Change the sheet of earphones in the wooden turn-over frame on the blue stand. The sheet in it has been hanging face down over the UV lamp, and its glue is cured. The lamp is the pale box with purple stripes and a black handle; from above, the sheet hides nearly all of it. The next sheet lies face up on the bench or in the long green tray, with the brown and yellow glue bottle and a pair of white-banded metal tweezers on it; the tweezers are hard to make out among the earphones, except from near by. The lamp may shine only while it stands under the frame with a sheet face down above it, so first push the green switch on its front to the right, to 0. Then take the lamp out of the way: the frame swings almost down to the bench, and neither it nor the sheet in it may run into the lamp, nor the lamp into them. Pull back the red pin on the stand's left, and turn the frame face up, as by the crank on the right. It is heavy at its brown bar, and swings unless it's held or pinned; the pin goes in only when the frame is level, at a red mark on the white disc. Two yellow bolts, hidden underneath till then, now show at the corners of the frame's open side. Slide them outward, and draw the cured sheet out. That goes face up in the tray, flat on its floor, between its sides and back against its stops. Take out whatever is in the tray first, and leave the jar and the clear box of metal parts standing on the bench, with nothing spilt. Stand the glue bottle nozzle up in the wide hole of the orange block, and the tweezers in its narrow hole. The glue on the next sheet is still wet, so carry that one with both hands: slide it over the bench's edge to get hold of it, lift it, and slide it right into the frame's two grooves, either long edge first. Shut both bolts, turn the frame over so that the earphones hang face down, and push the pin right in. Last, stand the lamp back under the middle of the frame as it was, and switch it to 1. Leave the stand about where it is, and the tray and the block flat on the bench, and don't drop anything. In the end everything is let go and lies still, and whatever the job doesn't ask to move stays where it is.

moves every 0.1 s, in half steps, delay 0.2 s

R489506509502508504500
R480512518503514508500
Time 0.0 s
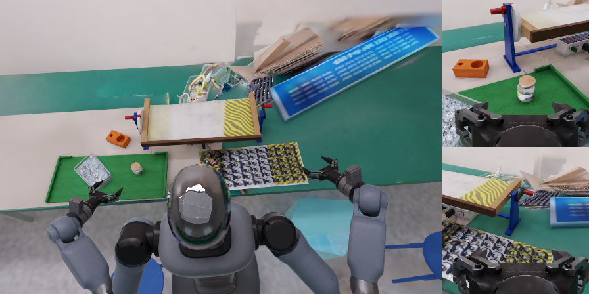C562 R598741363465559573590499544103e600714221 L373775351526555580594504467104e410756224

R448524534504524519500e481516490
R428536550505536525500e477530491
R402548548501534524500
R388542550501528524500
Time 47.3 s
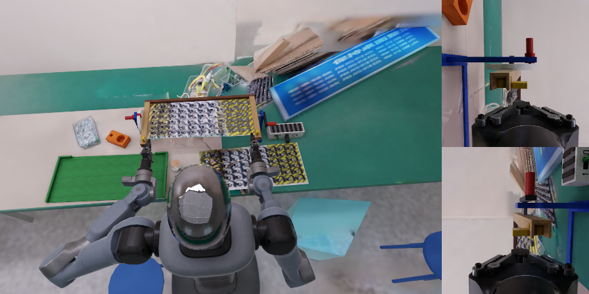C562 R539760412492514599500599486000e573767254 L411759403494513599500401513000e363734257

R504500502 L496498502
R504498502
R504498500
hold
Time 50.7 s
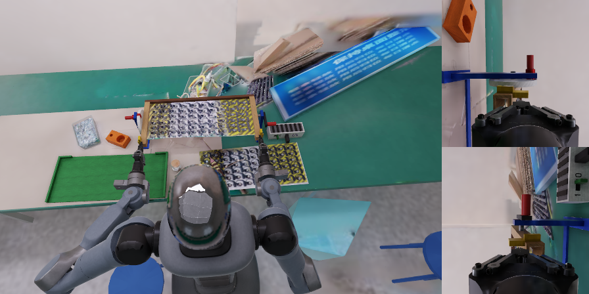C562 R549761408495515599501599485000e577763248 L402759399491513599501401513000e364731249

R438570515511440511511 L599534529510502497511
R452568537501466506500 L572524544506502499500e584586525
R462534556500490502500 L548518554504502498500e582574523
R449500559502494502500e469540565 L517508564
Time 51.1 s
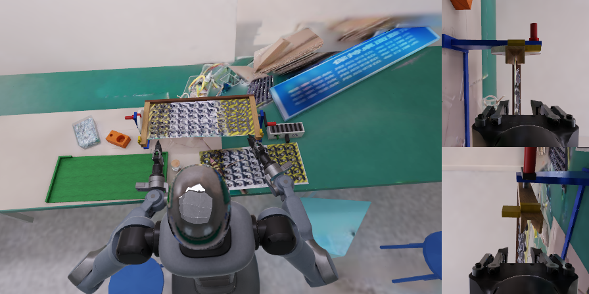C562 R535766409451504587501600496037e590757256 L425766402493504600501400504037e380753252

R449500559 L504506571
R459494544 L502500555e537530532
R467496529 L506502537e541528515
R477498512502498502462 L504502517500502500463
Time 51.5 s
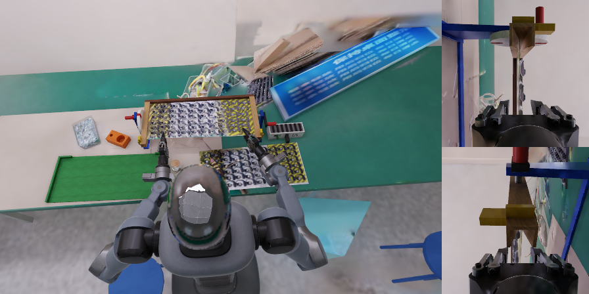C562 R529769420449504586501600495037e587763268 L427767413492502600500400502037e390763259

R484496502502498502462 L503498506500502500463
R486496496500498500475 L506496501500502500474
R487500494500498500491 L506502499498502500492
R487500494500496500491 L506502499500502500491
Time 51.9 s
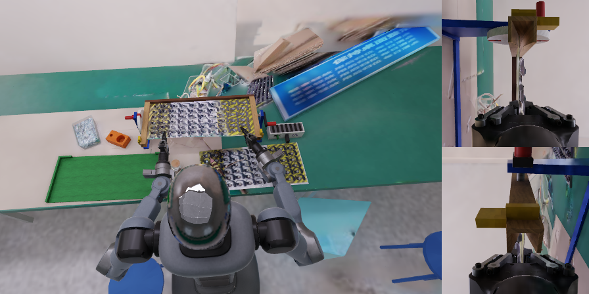C562 R526768425449503586500600497009e585765272 L427767418493502600500400502009e395766261

R486500496500496500491 L506502501500502500491
R486500496 L506502501
R487500494 L506502499
R487500494 L506502499
R486500496 L506502501
R486500496 L506502501
R487500494 L506502499
R487500494 L506502499
R486500496 L506502501
R486500496 L506502501
R487500494 L506502499
R487500494 L506502499
R486500496 L506502501
R486500496 L506502501
R488500483 L507502487
R489498471 L509502475
R488498440 L510500445
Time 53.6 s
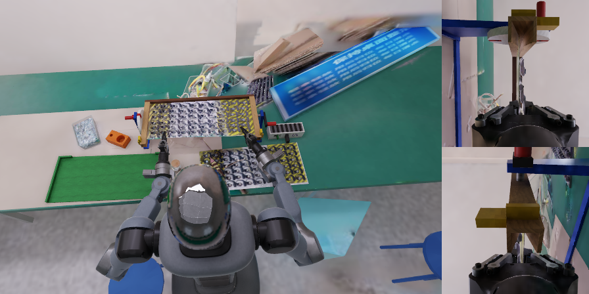C562 R526768424449503586500600496009e585765271 L427767418493502600500400502009e395766260

R489496416 L511498421e515484417
R492496392 L513498397e524474390
R493496379 L515498385
R494496375e499446381 L515498379
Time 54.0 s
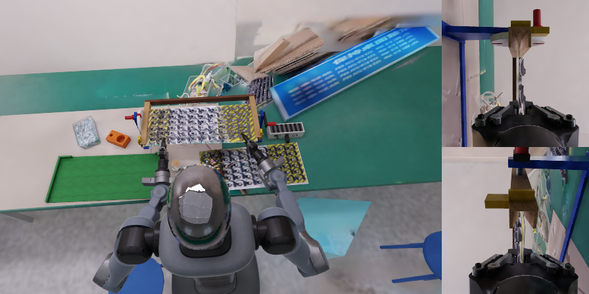C562 R527768412449503586500600497009e587761259 L428767405493502600501400502009e396763248

R492494374e493436383 L513496379e517430381
R492494372 L513496379e529422380
R494494375 L513496379
R494494375 L513496379
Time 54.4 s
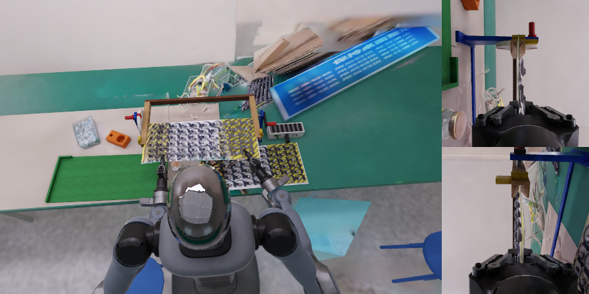C562 R529767387449503586500600497009e587749237 L429766381493502600501400502009e398750225

R494492375 L513494381
R494492391 L514494395e526398424
R492492405 L512494409e533408439
R491490435 L509492441
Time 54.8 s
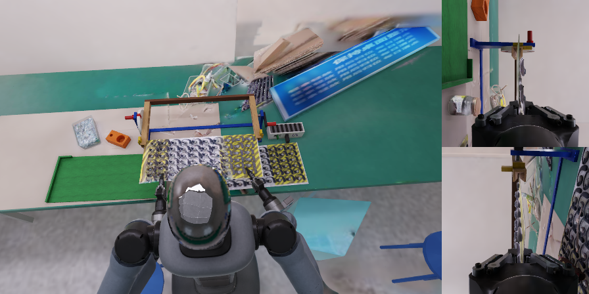C562 R530767363449503586501600496009e586730217 L431766356493502600501400502009e401730206

R490490459 L508490465
R488486483e485488486 L507486487
R489488495e489500493 L506490499
R488488499 L506488503
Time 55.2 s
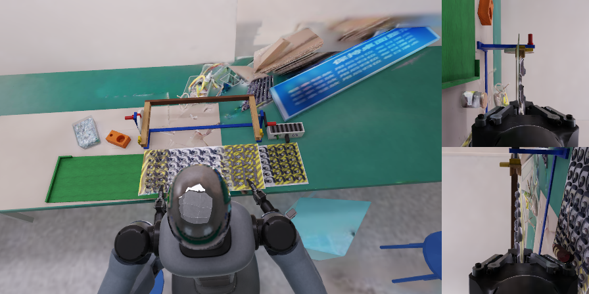C562 R531767351449504586501600495009e583718210 L432767344493504600501400504009e404718199

R488488499 L506488503
R488488499 L506488505
R488488499 L506488505
R488488499 L506488503
R488488499 L506488503
R490490499 L508490503
R490492499 L508490503
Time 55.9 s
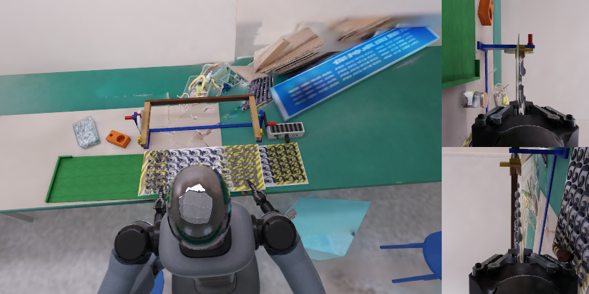C562 R531767351449504586501600496009e582718209 L431766344493503600501400503009e404718198

R492494499 L508490503
R492494499 L508490503
R492494499 L508492503
R492494499 L508492503
R492494499 L508492503
R492494499 L508492503
R492494499 L508492503
R492494499 L508492503
R492496499 L508492503
R492496499 L508494503
R492496497 L508494503
R492496497 L508494501
R492496497 L508494501
R492496497 L508494501
R490496497 L508496503500502498531
R488496497 L508498503500502498531
R474498499 L506498501502502500525
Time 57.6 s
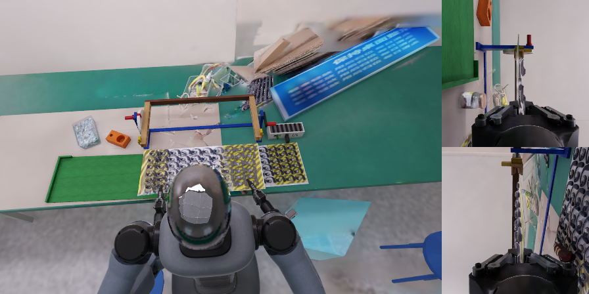C562 R530766351448504585501600496009e582718209 L431766344492503600501400503011e404718199

R462498500 L506500501502502500508
R436492499 L506500501
R422490499 L504498500
R424488500 L504498500
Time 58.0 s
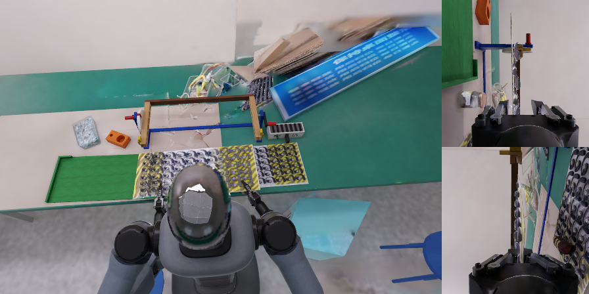C562 R522767349447505585502600495009e580720209 L432766344493502600501400502038e404718199

R436490501 L504498500
R458492501 L504500500
R473492503 L504500500
R491494505 L504500500500500498461
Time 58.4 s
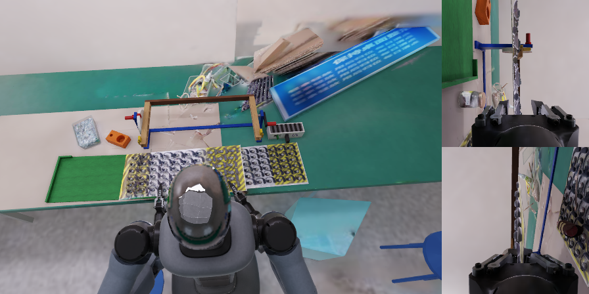C562 R508767348447504585501600496009e574724208 L432766344493502600501400502038e404718199

R500494504e511502505 L504500500500500498461
R504496504e513500506 L502500500500500500473
R502498502 L502498500500500500491
R502498502 L502498500500500500491
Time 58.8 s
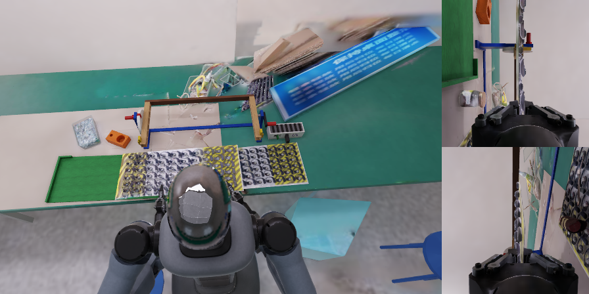C562 R505766349447504585500600496009e574725208 L432766344493502600501400502009e404718199

R504498502 L502498500500500500491
R504498502
R502498502
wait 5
R504500502500502502535
R504500500500502502535 L498500500
R511502495500500500528 L473500491
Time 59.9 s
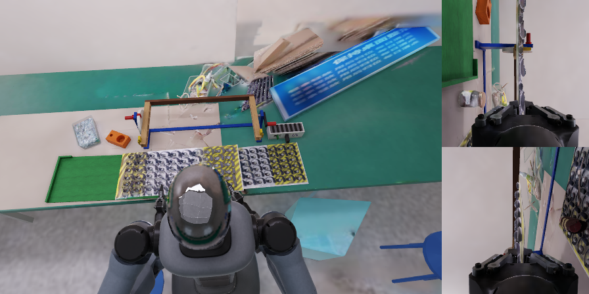C562 R505766349447504585500600496009e574725208 L432766344493502600501400502009e405718199

R517506492498500498510e520484502 L449500484
R526508485e524474499 L414502476
R532506481 L388504472502502500491
R530510483 L374508472
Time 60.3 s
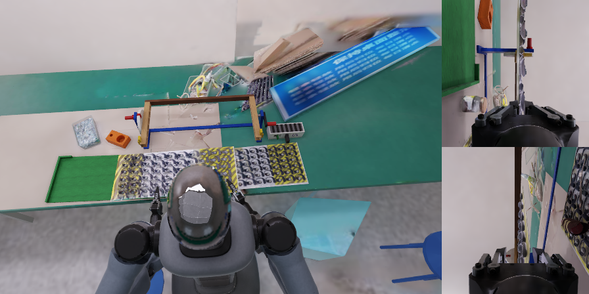C562 R508765348448502585499600497043e576723208 L425766342493503600500400503009e402713198

R524512485 L370512474e484458500
R513512489 L365518479502502504491e490480503
R507514495 L361522485
R504512496 L360526491
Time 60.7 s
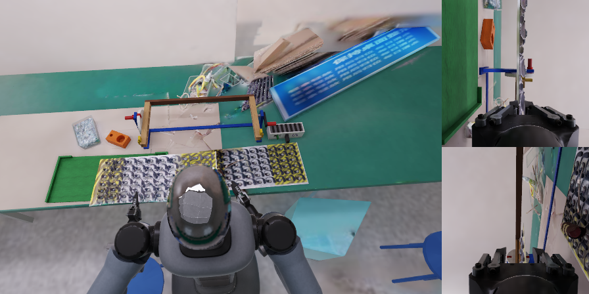C562 R512764346448502585499600497043e579718207 L400768336495502600499400502009e396702199

R504512496 L362526493502500502491
R502512496 L359526499
R502512496 L359530503502500504491e468542531
R502512496 L360532509e468554537
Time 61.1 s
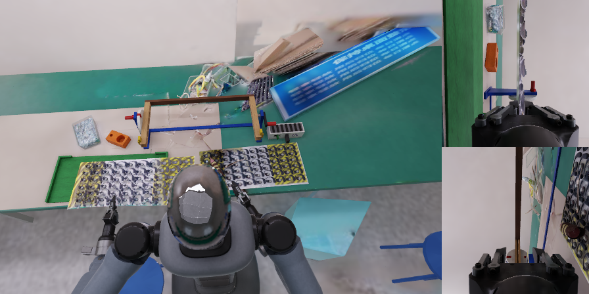C562 R513764345448502585499600497043e579718207 L374774334496501600499400501009e389703203

R502512496 L358534514504498502491
R502512496 L363532519
R502508498 L371536520
R502506498 L406526514
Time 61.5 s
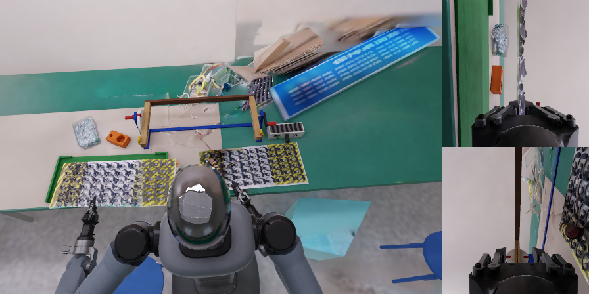C562 R513765345448503585500600497043e579718207 L348781336498500600500400500009e382712211

R502504498 L435514509
L467502504
L484494502e486498515
L492490503e489494511
